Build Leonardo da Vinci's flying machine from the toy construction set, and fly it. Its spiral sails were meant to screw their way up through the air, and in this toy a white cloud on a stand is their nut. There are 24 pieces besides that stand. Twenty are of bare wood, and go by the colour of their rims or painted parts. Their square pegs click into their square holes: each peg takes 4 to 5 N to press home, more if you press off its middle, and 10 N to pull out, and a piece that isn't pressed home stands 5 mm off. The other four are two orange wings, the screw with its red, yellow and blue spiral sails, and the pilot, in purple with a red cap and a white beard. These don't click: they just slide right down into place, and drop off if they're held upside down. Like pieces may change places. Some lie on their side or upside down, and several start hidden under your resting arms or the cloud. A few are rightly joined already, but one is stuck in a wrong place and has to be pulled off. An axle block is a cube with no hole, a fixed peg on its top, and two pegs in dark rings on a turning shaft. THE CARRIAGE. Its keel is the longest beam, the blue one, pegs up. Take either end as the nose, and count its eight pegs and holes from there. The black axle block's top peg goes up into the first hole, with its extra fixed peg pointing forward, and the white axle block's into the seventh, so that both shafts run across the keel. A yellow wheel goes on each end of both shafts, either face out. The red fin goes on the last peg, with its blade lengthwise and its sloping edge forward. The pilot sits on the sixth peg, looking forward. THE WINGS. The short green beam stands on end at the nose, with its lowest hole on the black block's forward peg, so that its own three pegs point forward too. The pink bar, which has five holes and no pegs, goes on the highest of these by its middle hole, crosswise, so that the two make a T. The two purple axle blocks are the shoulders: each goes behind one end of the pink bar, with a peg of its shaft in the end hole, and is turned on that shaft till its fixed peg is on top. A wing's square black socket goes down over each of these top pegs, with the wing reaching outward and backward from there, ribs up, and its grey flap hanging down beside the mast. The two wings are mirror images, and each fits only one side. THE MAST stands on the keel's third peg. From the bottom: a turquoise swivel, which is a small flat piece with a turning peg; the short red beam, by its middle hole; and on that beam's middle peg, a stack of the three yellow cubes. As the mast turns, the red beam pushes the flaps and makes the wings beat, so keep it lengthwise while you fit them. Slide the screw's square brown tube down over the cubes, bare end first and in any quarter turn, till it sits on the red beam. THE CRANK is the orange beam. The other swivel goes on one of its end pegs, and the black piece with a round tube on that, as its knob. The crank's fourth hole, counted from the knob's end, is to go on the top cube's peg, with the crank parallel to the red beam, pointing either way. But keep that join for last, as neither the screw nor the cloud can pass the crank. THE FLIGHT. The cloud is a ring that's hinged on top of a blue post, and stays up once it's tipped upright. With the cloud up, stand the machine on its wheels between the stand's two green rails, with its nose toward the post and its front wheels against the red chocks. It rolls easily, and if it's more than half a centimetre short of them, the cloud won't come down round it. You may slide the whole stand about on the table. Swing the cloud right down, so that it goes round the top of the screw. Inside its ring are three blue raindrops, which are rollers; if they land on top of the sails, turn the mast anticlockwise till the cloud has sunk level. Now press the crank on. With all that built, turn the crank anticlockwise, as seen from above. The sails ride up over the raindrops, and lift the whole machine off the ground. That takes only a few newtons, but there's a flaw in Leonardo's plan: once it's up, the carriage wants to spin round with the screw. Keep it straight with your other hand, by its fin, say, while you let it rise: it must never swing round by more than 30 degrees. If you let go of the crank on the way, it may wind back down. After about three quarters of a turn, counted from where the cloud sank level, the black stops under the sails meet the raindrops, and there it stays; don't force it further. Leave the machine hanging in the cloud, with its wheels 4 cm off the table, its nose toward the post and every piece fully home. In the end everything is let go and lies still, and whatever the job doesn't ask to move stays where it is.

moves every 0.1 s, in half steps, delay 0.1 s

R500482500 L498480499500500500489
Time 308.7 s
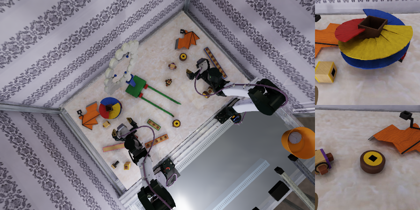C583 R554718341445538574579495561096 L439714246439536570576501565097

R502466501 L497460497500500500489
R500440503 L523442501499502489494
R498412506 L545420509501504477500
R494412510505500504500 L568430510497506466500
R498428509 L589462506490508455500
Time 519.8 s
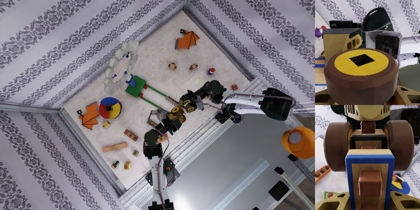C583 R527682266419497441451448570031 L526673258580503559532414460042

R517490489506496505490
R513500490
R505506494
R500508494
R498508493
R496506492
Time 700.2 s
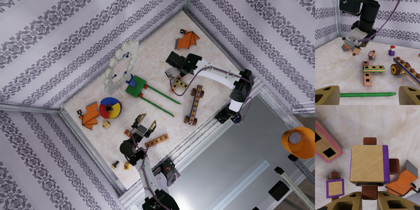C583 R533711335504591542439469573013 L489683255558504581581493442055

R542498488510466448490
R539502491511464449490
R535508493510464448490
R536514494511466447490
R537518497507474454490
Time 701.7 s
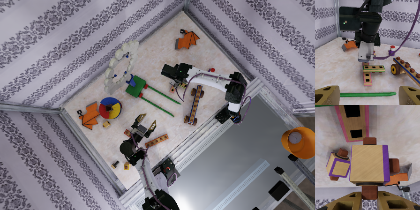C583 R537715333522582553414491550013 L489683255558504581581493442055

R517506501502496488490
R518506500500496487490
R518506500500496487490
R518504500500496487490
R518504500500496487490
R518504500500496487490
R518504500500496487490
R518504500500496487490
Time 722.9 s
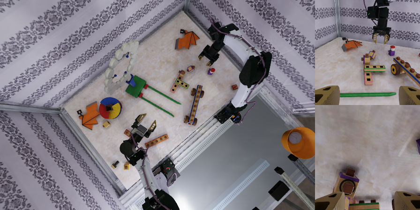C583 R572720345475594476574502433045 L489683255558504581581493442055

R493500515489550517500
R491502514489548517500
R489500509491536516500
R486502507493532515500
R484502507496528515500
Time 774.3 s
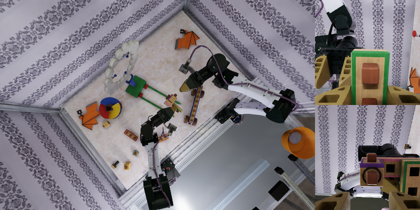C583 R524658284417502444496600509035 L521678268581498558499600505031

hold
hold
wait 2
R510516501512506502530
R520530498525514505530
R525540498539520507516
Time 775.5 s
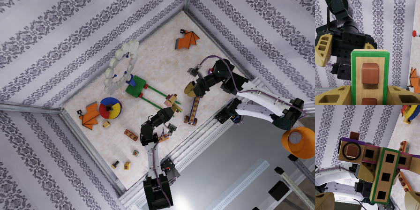C583 R532666282412513455494592539065 L521678268581498558499600505031

R522562505555510491500
R522562505556506489500
R523562506556502487500
R525560505555498484500
R526558501555494484500
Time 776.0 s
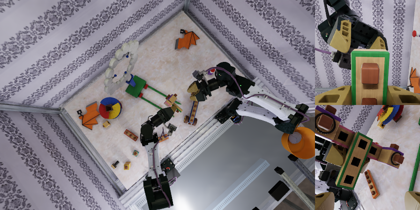C583 R537676282411530466499574567065 L521678268581498558499600505031

R524550499555490484500
R523542498555484484500
R521538497555480484500
R520532498555476484500
R518530497553472484500
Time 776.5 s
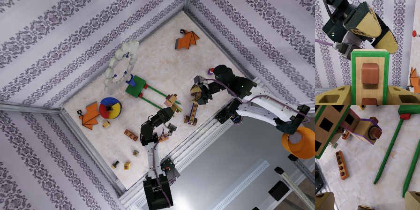C583 R543686282418549471500550586065 L521678268581498558499600505031

R518530497549470481500
R518534497547468482500
R518536497545466480500
R518536497544464479500
R515534497541460479500
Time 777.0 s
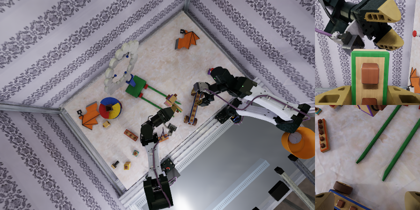C583 R548693281428564473486525596065 L521678268581497558499600505031

R514532499540458481500
R515532497537456481500
R517532496535456480500
R517530496532454480500
R517530496531454482500
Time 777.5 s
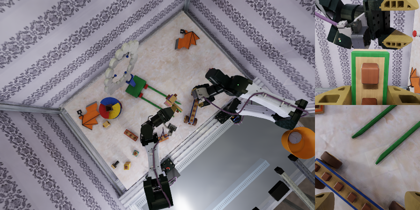C583 R552700280444579472461505592065 L521678268581497558499600505031

R517530496530452480500
R516530493527450481500
R515528494527450481500
R515530494524450481500
R516530493522448480500
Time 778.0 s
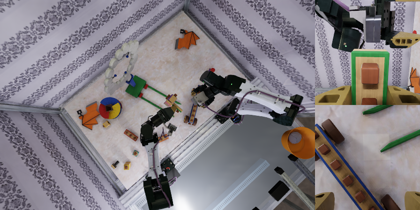C583 R555706280458587472439496579065 L521678268581497558499600505031

R516530493521448481500
R516528493520446480500
R516526493517446480500
R511518496511462483500
R512518495511464483500
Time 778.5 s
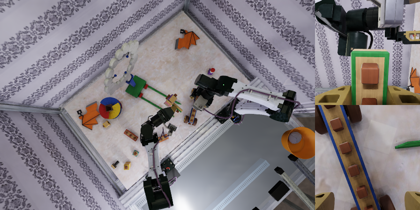C583 R557711279474593473417494556065 L521678268581497558499600505031

R512516495509466484500
R512516492509466484500
R511518493507468482500
R512518492506470484500
R509518492506472484500
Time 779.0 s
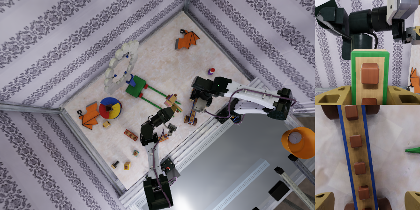C583 R558715278484595474407495536065 L521678268581497558499600505031

R511514493504478485500
R508508494502484486500
R508504496500492487500
R507504495500494487500
R508502494500496487500
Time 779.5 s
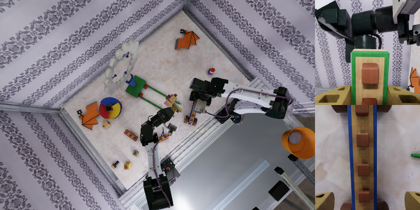C583 R558716278488596475404495528065 L521678268581497558499600505031

R508502494500496487500
R508502494500498487500
R508502494499498489500
R508502494499498489500
R508502494497498487500
R508502494497498487500
R508502494497498487500
R508502494497498487500
R508502494497498487500
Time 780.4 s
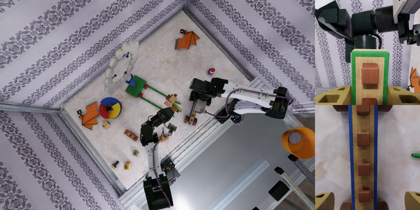C583 R558716278489596475404496528065 L521678268581497558499600505031

R508502494499498489500
R507500495501500493500
R505498497
R504498498
R504498498
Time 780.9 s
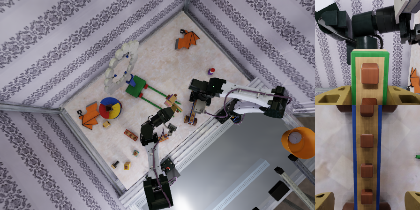C583 R559717278492596475404499527065 L521678268581497558499600505031

R503498497
R503498497
R503498497
R504498498
R504498498
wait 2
R501516493
R498530490
R498538490
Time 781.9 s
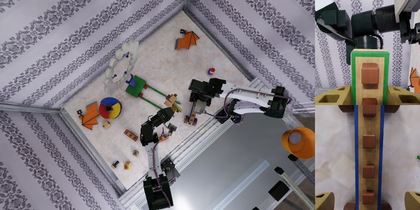C583 R559717277493597475403500526065 L521678268581497558499600505031

R498546493
R497544495
R493540496
R493536496
R493530499
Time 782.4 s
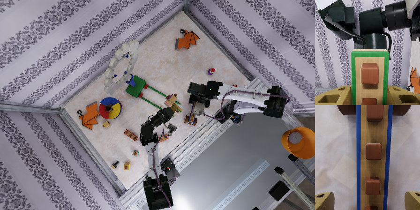C583 R559722275495596474403501525065 L521678268581497558499600505031

R496528499
R497530497
R498534496
R498530496
R498524499
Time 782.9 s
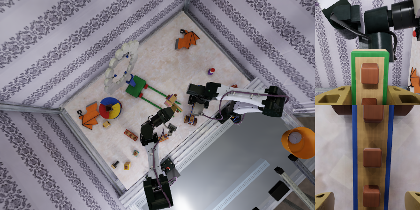C583 R559725275494597474403501526065 L521678268581497558499600505031

R497518500
R500516500
R500516500
R501516498
R501516498
R503516500
R502516501
R502516501
R502516501
R502516501
R502516501
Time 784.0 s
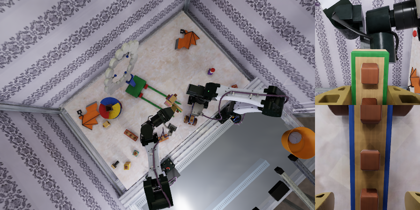C583 R558726275494597475403500526065 L521677268581497558499600506031

R502514501
R500508500
hold
hold
hold
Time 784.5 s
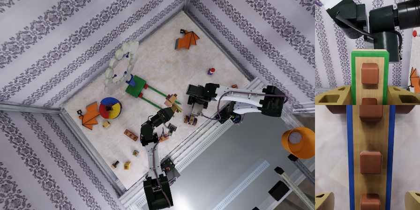C583 R558727275493597475404500527065 L521677268581497558499600506031

hold
hold
R500500500500500500460
R500500500500500500460
R500500500500500500460
